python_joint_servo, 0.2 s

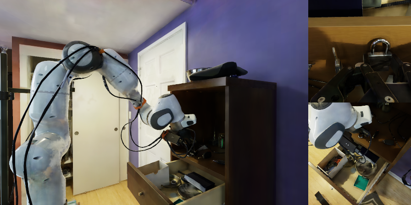R joints -11 4 11 -133 5 168 -7, 637 -3 242, 51 3 -86, -6 100 0, 38. Camera 100 -621 511, 45 90 -1, 90 -45 0
arm.servo_j([-0.199, 0.073, 0.197, -2.327, 0.089, 2.930, -0.118])
arm.gripper.move(0.038)

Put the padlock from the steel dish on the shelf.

arm.servo_j([-0.195, 0.105, 0.202, -2.293, 0.088, 2.965, -0.123])
arm.gripper.move(0.000)
